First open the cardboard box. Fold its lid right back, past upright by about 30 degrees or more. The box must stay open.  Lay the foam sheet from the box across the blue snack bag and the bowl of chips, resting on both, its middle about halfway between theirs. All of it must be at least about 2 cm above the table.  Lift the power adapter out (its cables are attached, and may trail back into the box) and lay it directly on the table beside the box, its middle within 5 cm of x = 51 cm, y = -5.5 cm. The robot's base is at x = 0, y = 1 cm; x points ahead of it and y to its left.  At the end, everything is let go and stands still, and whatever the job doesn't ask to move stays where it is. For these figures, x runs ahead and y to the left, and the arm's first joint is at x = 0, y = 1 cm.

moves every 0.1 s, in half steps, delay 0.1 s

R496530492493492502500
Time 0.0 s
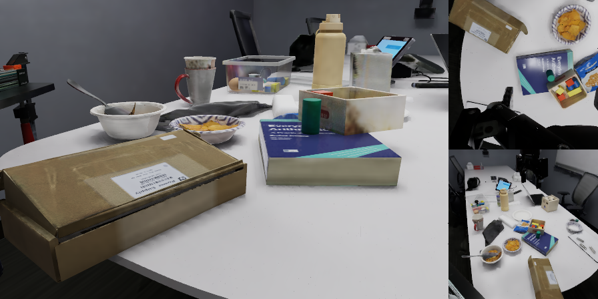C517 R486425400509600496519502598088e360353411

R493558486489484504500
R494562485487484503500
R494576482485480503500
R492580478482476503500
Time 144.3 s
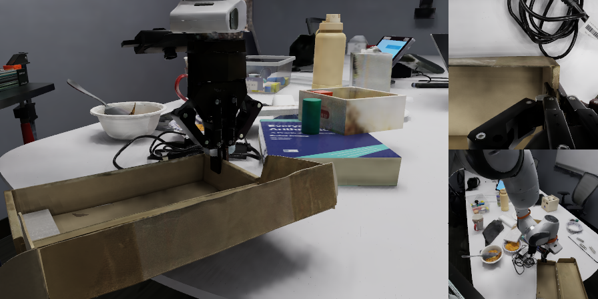C517 R499546375500600500585500553006e435389400

R497498500500500500495
R497498500500500500495
R497498500
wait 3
R492498506500492500495
R488498511500486500495
R484498516500482500495
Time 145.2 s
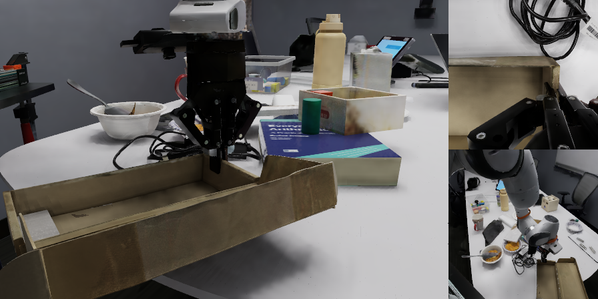C517 R498546375500600500584500555006e434389400

R483498517500480500495
R482498516500480500495
R480498515500480500495
R481498513500482500495
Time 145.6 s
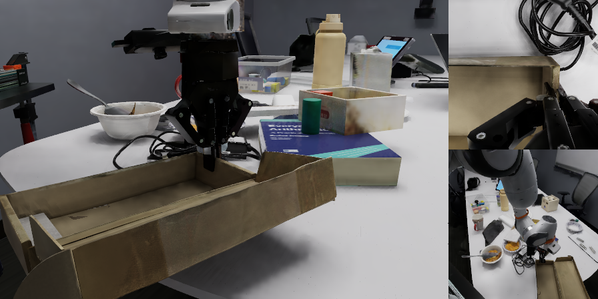C517 R496546377500600500579499562006e434388400

R480498512500482500495
R485498509497486500495
R485498509497486500495
R487498510497484500495
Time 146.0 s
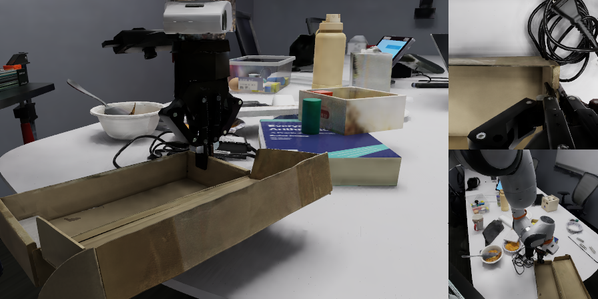C517 R493546379500600501574499567006e433386399

R488496508498486499495
R485496509498486499495
R485498509500486500495
R486498507499486502495
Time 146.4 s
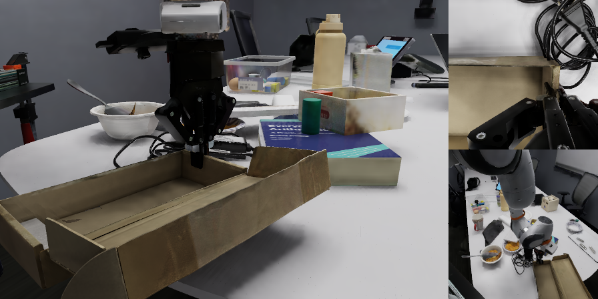C517 R491546380501600501570499572006e432386399

R492498504499490502495
R497498503497494500495
hold
hold
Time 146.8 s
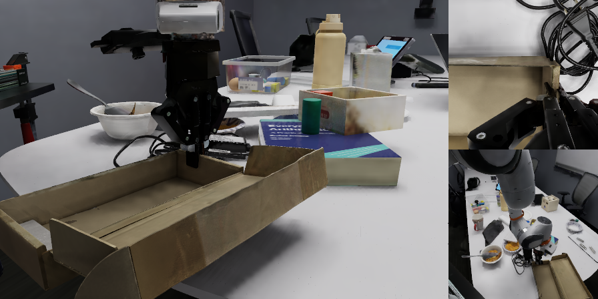C517 R490546380500600501567499574006e432385399

hold
hold
hold
hold
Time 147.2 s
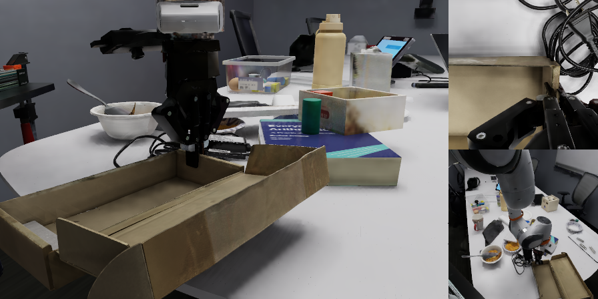C517 R490546381500600500565500576006e432385399

hold
hold
hold
hold
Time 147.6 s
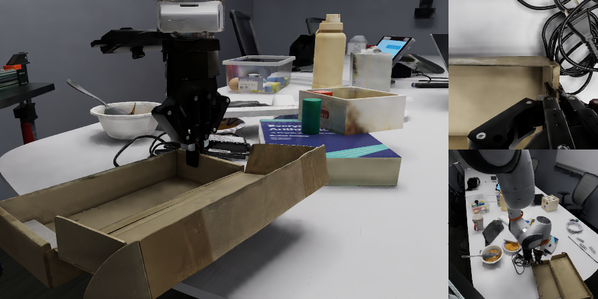C517 R490546381500600500566500575006e432385399

hold
hold
hold
hold
R500500497500500500523
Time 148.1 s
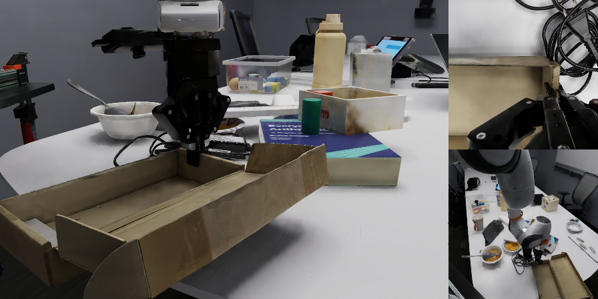C517 R490545381500600500566500575006e432385399

R498500499500500500523
R498500499500500500522
R498500499500500500512
hold
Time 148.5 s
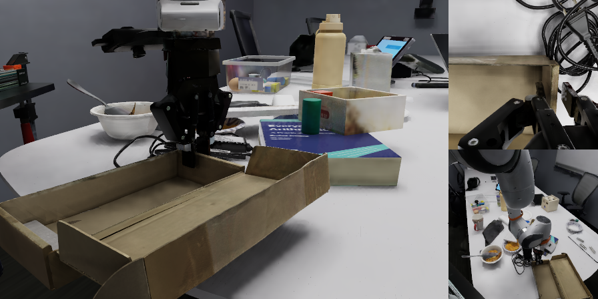C517 R490545381500600500566500575027e431385399

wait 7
R500482500
R500462500
R498438499500500500540
R496420502502500501540
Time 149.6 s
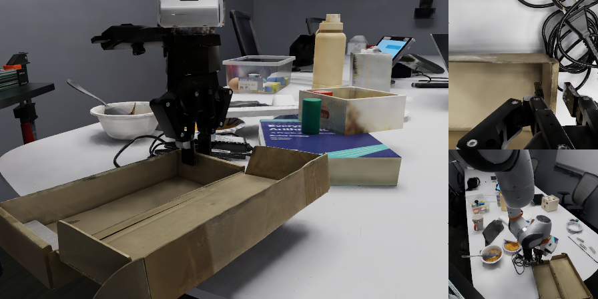C517 R491543380501600499566500575030e430383400

R492396504502500504539
R488378505502500504530
R486366504502500504521
R483360504502500504511
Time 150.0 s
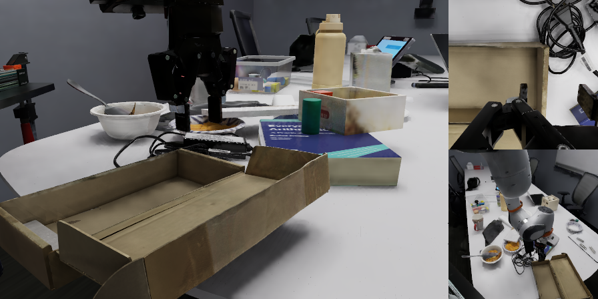C517 R492530380502600499566499575064e423375402

R482372506
R482386506
R482426506
R483460504
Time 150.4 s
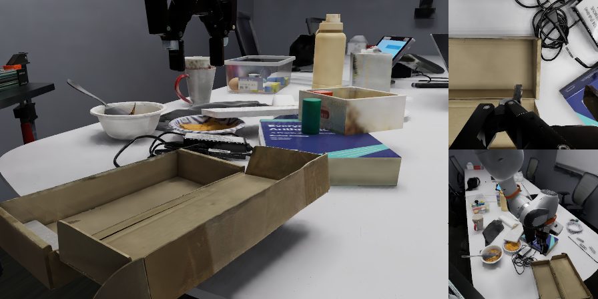C517 R492511380502600500566499575070e411365404

R487486503
R490500502
R494502501
hold
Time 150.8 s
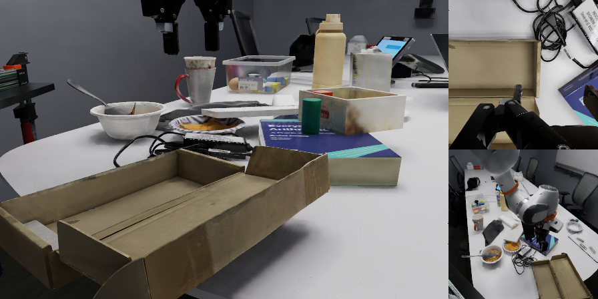C517 R490508381502600500566499575070e407363404

hold
R504498498
R506498499
R507498498
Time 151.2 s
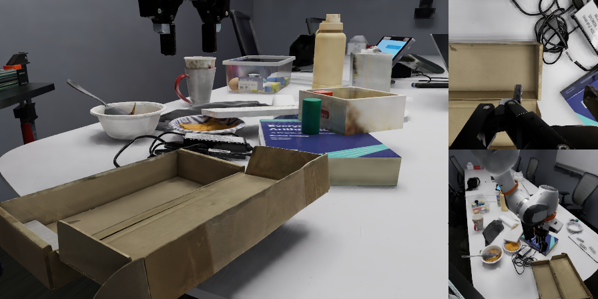C517 R489508381500600500566500575070e407363404

R506498499
R504500498
hold
hold
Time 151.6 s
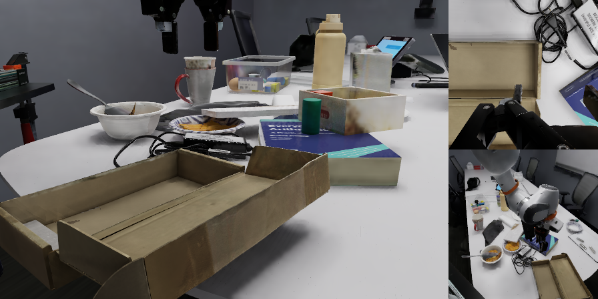C517 R490508381500600500566500575070e407363404

hold
hold
hold
hold
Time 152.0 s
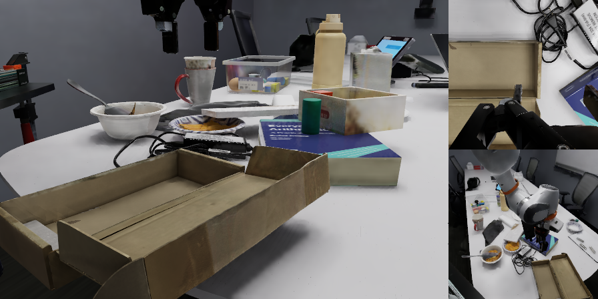C517 R490508381500600500566500575070e407363404

hold
hold
hold
hold
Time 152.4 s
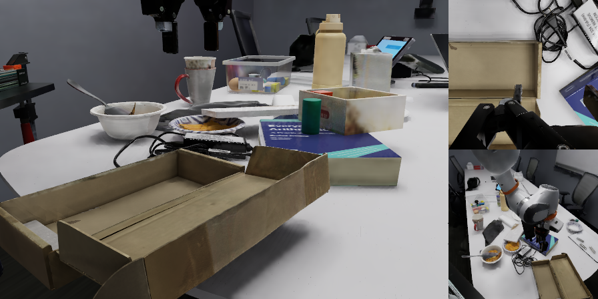C517 R490508381500600500566500575070e407363404

hold
hold
hold
hold
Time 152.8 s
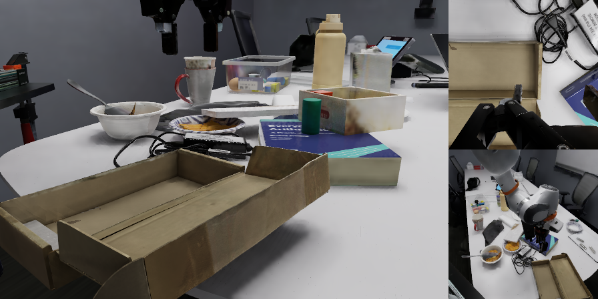C517 R490508381500600500566500575070e407363404

done
